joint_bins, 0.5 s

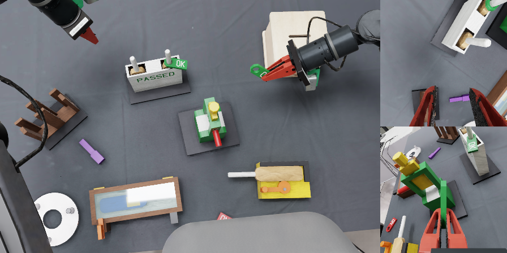R joints 29 137 -94 50 -58 131, 474 -148 197, -16 85 -50, 89 -10 -44, 7. L joints -48 161 -134 -19 92 26, 579 239 270, -9 -26 -96, -80 -56 22, 31. Camera 211 64 921, 22 -3 -98, -12 -99 0

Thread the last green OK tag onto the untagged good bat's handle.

140 156 106 159 133 156 0 128 128 128 128 128 128 83
